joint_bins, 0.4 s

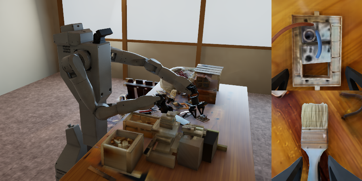R joints -22 8 29 79 37 -48 56, 611 204 20, 28 58 -76, 90 -43 1, 38. L joints 71 36 -90 -48 68 45 20, 824 290 18, 36 -21 -91, -45 -89 3, 83. Torso joints -276. Base. Head 0 58. Camera 1140 -1503 871, -41 84 -34, 90 44 0

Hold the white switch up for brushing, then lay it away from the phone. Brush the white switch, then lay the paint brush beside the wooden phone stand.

128 127 128 134 129 121 132 115 129 131 130 120 128 133 122 237 128 128 128 128 128 128
